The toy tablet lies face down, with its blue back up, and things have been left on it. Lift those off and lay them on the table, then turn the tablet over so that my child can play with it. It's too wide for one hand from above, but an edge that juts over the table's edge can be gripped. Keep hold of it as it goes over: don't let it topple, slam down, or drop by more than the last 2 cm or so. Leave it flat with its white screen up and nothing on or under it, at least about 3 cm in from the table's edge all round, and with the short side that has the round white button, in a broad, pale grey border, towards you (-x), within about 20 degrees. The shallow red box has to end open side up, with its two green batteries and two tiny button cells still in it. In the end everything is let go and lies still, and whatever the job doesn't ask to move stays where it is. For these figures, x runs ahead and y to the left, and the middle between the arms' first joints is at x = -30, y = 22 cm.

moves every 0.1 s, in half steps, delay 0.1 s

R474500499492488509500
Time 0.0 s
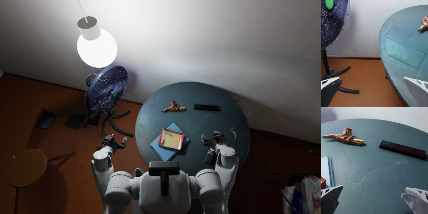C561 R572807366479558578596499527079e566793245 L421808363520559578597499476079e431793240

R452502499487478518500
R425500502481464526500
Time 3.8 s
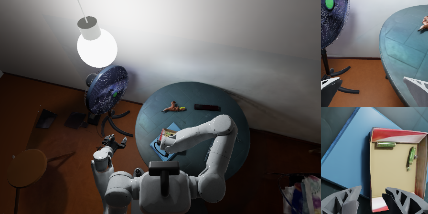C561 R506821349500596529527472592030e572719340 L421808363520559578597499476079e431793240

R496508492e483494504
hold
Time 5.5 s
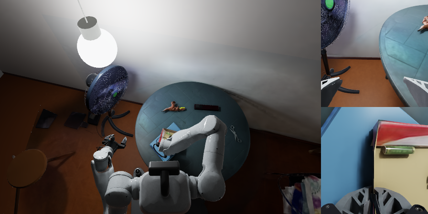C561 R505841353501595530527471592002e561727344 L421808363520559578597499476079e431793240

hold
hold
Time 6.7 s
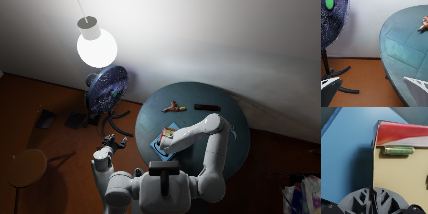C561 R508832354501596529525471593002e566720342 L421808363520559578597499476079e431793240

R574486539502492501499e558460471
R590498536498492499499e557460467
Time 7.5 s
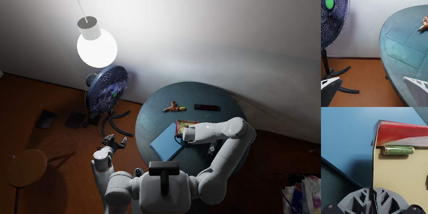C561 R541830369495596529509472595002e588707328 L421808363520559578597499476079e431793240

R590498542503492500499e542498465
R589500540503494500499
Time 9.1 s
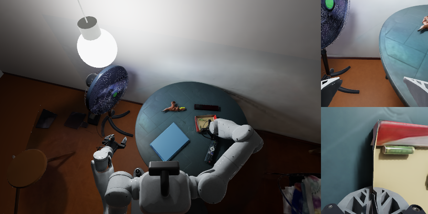C561 R581845386492596528493471596002e597718324 L421808363520559578597499476079e431793240

R495498506
R495498506
R495498503
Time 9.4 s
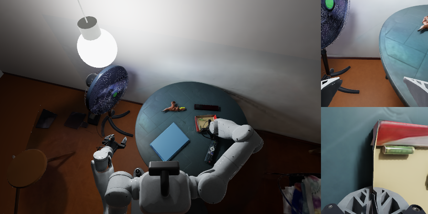C561 R581845387492596528493471596002e597718324 L421808363520559578597499476079e431793240

R497498503
hold
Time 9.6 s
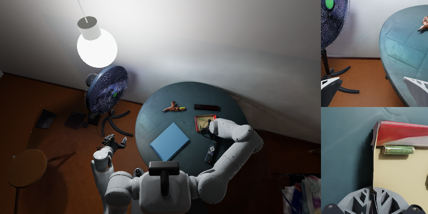C561 R580845387491595529493471595002e597718324 L421808363520559578597499476079e431793240

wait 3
R500500500500500500520
R500500500500500500520
R500498500500500500513
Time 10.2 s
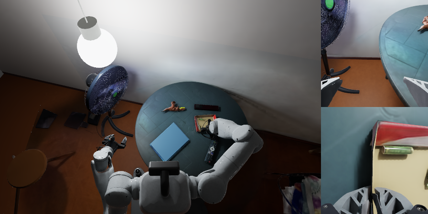C561 R580845387491595529493471595013e597718324 L421808363520559578597499476079e431793240

hold
R502470491
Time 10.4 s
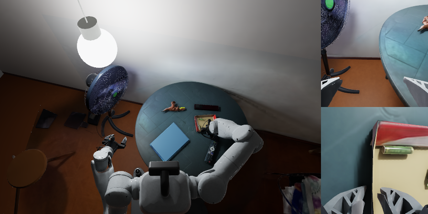C561 R580845387491595529493471595020e597718324 L421808363520559578597499476079e431793240

R504444483
R508422478
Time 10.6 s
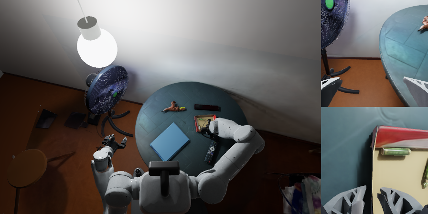C561 R580839386491595529493471595020e599714321 L421808363520559578597499476079e431793240

R506414474499498502500
R479432488494488501510e515468466
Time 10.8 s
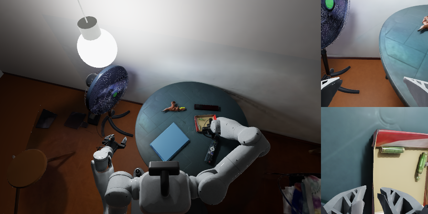C561 R580831383490596528492472596020e601710316 L421808363520559578597499476079e431793240

R455456501490480499510e492482501
R413478516486468501521
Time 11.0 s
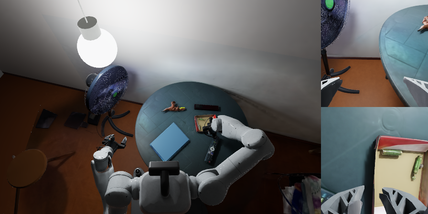C561 R578827382490597524487475596027e601708315 L421808363520559578597499476079e431793240

R393492525482458500517
R382502526477454499525
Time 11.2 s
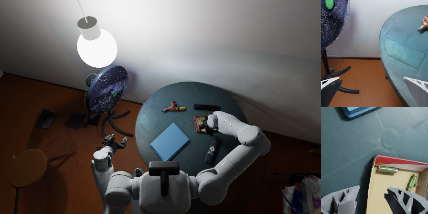C561 R568825384486598516475481595041e596707320 L421808363520559578597499476079e431793240

R379504526476454498518
R391504524480458499521e423538564
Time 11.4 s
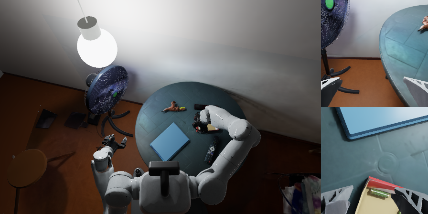C561 R553825387485599502455491589061e585708330 L421808363520559578597499476079e431793240

R405504520483464499513e435544550
R433504514487476500511
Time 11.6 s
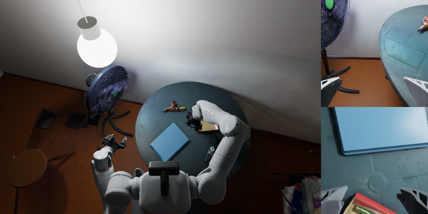C561 R544825388486599493443498582073e578712335 L421808363520559578597499476079e431793240

R451504511493484499506
R479504503497494500500
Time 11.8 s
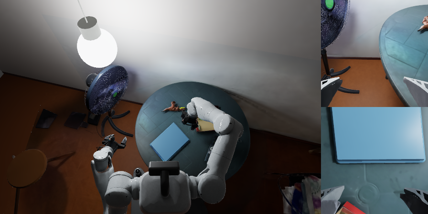C561 R539825390487599490438500579078e574714338 L421808363520559578597499476079e431793240

R490502499
hold
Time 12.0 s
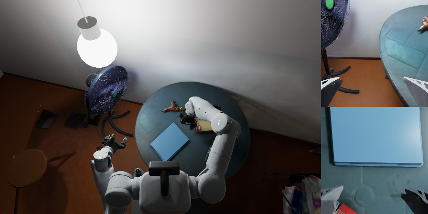C561 R538825390487599490438500578078e573715339 L421808363520559578597499476079e431793240

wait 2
R497530497 L504506493498500493500
R497558497 L507510482497500485500
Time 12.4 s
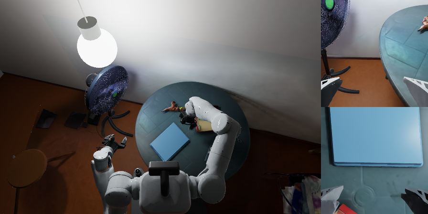C561 R537827390486598490438499579078e572716339 L421808363521559578597498476079e432793240

R499580492 L507518472494498476500
R501586493 L509522468493498471500
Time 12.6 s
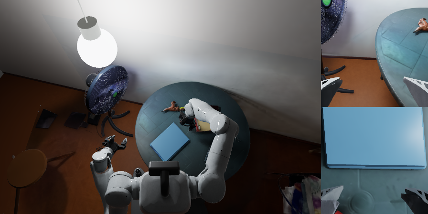C561 R536834390485598490438498578078e571721340 L422809360526558577596489476079e433793239

R502574491 L511526462493498465500
R503560490e495550503 L510530456491496464500
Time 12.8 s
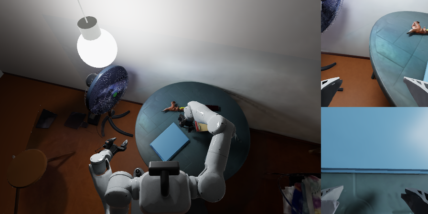C561 R536840390485598490438498578078e570725341 L424811358532556576595479476079e435793238

R494536485e502528501 L510532454490496463500
R477514478 L513532453489496460500
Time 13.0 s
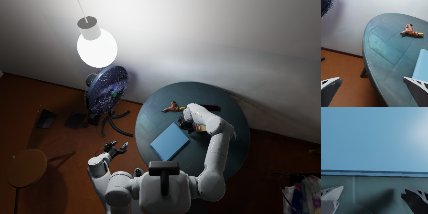C561 R536846389487599490438500578078e569729342 L426813353539554575591466477079e437792236

R462502471 L511532452489496460500
R451498465 L513530453491498461500
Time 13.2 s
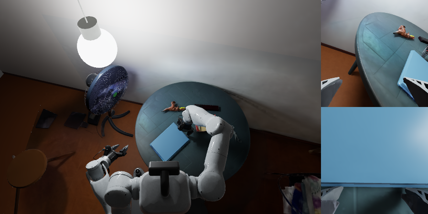C561 R534847386487599489438500579078e569729342 L427816349546550574585452480079e439791234

R441496458 L512532455491498461500e498484477
R441498456 L513532453489498460500e494484476
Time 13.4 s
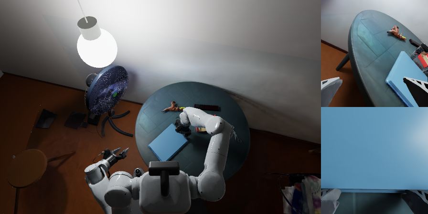C561 R529847382487599490439500579078e568728342 L429819344553544573577439481079e440790232

R441498456 L514534452488498461500
R442498454e496504502 L516532453489498460500
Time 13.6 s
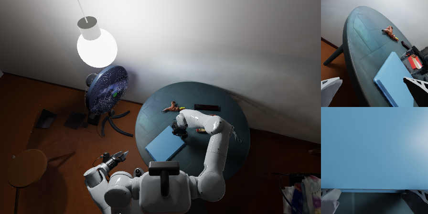C561 R522847377487599490439500579078e567727342 L431822338560537571565426485079e440789230

R439496454e496508502 L516532453489498460500
R439498451 L514532455489498460500e480480478
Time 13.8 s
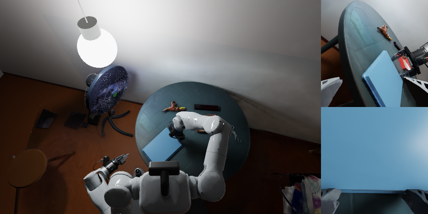C561 R516847373487599490438500579078e566727342 L433825334564530570553416488079e439787228

R442500451 L514530455489498460500e470476477
R442500451 L517538449488500461500
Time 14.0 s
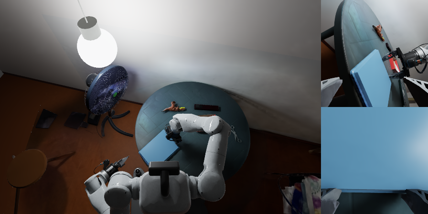C561 R510847368487599490439499579078e565728343 L434827329568522570540409491079e437786227

R451500459 L519536453489500460500
R460500467 L519536456489498460500
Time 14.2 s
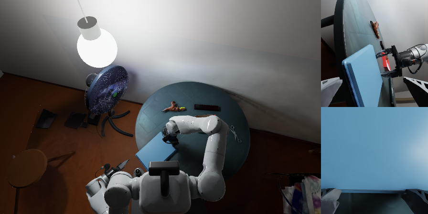C561 R505847364486599490438500579078e563728343 L436831324570514570526404494079e435785226

R489472491499500502500 L520536464490498465500e466488497
R512442507497500503500 L520538470490498468500e457488501
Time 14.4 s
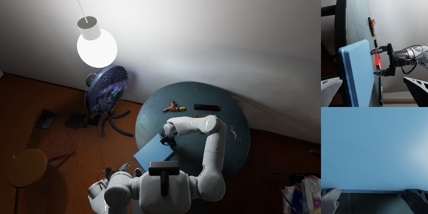C561 R503845361486598488438501578078e563726343 L438833321571506571512401496079e432784226

R519404524488506521500e577472476 L525544476492502478491
R515382520474510538500e602486463 L525542489496500483491
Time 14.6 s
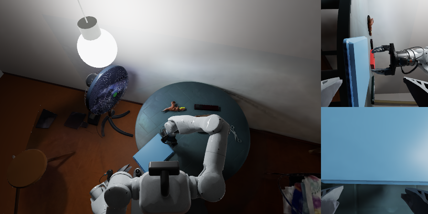C561 R504839362483597486438501579078e567724342 L439836319571503570505400499077e430784226

R514386524474514541500 L521536510498500493489
R510396522478514539500 L520538517498500499493e475510524
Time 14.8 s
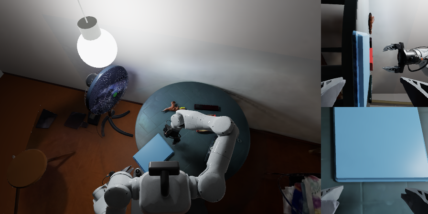C561 R506824364465590474442501581078e579723337 L442841319571500570500400500067e429785229

R510426516483510527500 L516528516500500500493e469502518
R508452515489508517500 L515522504
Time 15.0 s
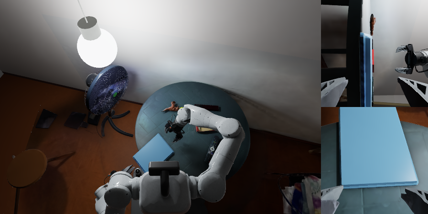C561 R507815365454583469445500583078e583723335 L443844321571500570501400500062e427786230

R502478507496504507500e515510492 L507510504
R503494505e509510495 L503504503
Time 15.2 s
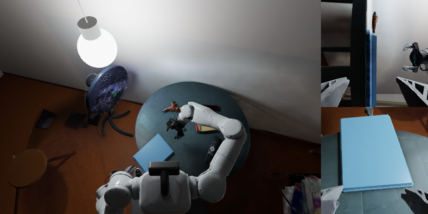C561 R507813366451581468446500584078e585723334 L444845321571500570500400500061e426786231

hold
hold
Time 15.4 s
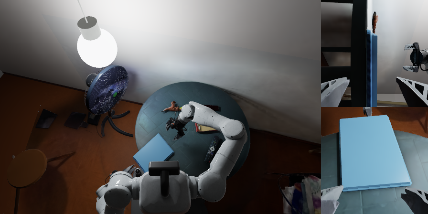C561 R507812366450581469446500584078e586724334 L444846321571500570500400500061e426786231

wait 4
L516500516500500500491
L531500531500500500491
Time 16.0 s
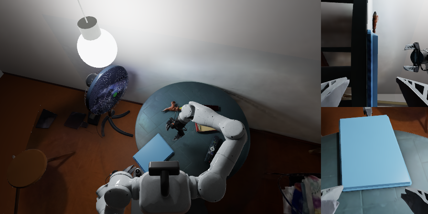C561 R507812366451581469446500584078e586724334 L445846322571501570501400501058e426786232

L539494541501500498487
L541494542501498498490
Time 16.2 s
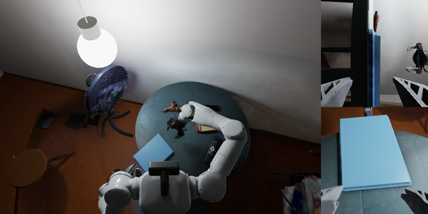C561 R507812366451581469446500584078e586724334 L449846326571501570501400501048e429788233

L536494535501498498489e506508508
L530494530501498498493e498504509
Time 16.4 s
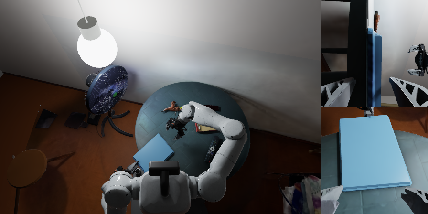C561 R507812366451581469446500584078e586724334 L453846330570501572500400501040e431789233

L517498514501502498461
L506496505501500498464
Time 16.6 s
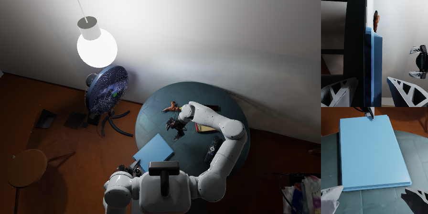C561 R507812366451581469446500584078e586724334 L455846332570501571500400501029e430789234

L499498502500500500480
L499498502500500500483
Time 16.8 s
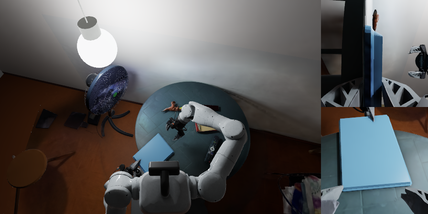C561 R507812366451581469446500584078e586724334 L456846332570500571500400500018e430790234

L499498502500500500483
L497498500500500500483
L498498499
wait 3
R513494500498508509500 L499472502
R526488501496514515500 L499446502
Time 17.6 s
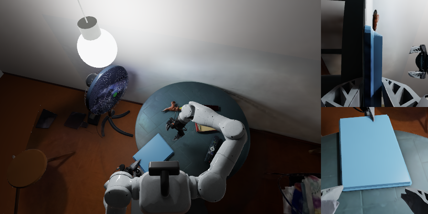C561 R507812366449580469447500585078e587724333 L455845332570501571501400501018e431789233

R543482502492524522500 L497428513513502516490
R551476501493530528500 L492424522521504534490
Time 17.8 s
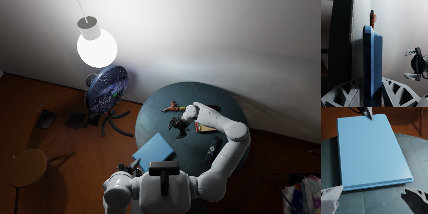C561 R512810366440575471455498589078e593726328 L455838333571503570505400499018e431787230

R564476504491534532500 L490410531528508544490e471470473
R567472504490536534500 L490400534530512548490e460468479
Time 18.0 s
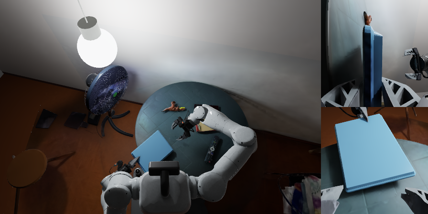C561 R518807366428566477466496594078e601727321 L454830336572508569522403489018e429784227

R570474504490538534500e564532418 L496396533534514547490
R567472504490538534500e552532419 L499400533535516548490
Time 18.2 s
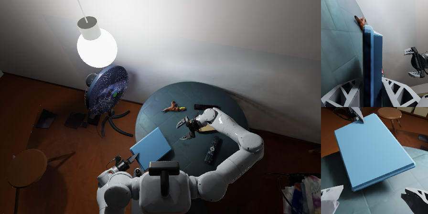C561 R523804367421559483476496597078e606729315 L453822339573512567534408480018e426782226

R558478502491532529500 L500408531535516548490
R550482500492526525500 L500412531537518546490
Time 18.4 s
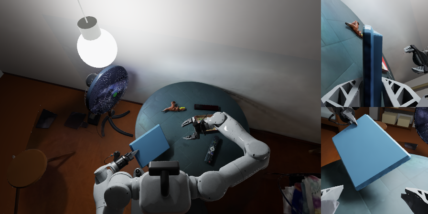C561 R530801367413548492489497599078e611732307 L453812342574517565548418467018e422780226

R536488501494518516500 L503422528538520545490
R527494502497512510500 L504428529538520545490
